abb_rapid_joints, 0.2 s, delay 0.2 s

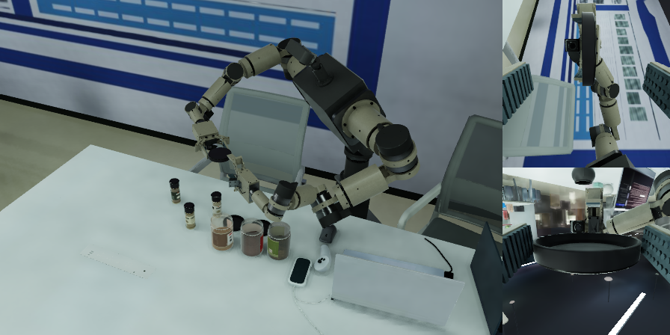R joints 19 97 126 21 49 70 60, 511 53 287, -6 99 -15, -100 -6 1, 74. L joints -7 99 51 64 122 112 -25, 496 148 296, 14 -99 0, 0 0 100, 76. Camera 927 1531 1276, -29 -77 -56, -94 35 0
T_ROB_R: MoveAbsJ [18.9,96.9,125.6,20.8,48.6,69.9,60.0], vmax, fine, tool0;
T_ROB_R: g_MoveTo 74.3;
T_ROB_L: MoveAbsJ [-7.0,98.8,51.0,64.5,121.7,112.4,-24.8], vmax, fine, tool0;
T_ROB_L: g_MoveTo 75.6;

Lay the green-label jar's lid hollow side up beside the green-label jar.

T_ROB_R: g_MoveTo 34.9;
T_ROB_L: MoveAbsJ [-7.1,99.5,51.4,64.2,122.0,111.5,-24.4], vmax, fine, tool0;
T_ROB_L: g_MoveTo 64.2;
